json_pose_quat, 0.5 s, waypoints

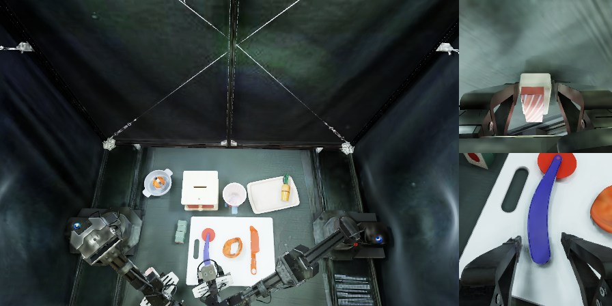R -138 70 30, 71 23 -67, 32 -95 1, 45. L -193 275 15, 24 27 -93, -73 69 1, 37. Camera -207 5 1233, 44 -1 -90, 1 -100 1
{"right": {"position": [-0.138, 0.070, 0.030], "rotation": [0.060, -0.900, -0.153, -0.404], "gripper": 0.045}, "left": {"position": [-0.193, 0.275, 0.015], "rotation": [0.167, -0.389, 0.903, 0.077], "gripper": 0.037}}

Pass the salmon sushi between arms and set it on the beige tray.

{"right": {"position": [-0.051, 0.021, 0.142], "rotation": [0.004, -0.986, 0.040, -0.161], "gripper": 0.059}, "left": {"position": [-0.185, 0.260, 0.035], "rotation": [0.162, -0.350, 0.919, 0.077], "gripper": 0.000}}
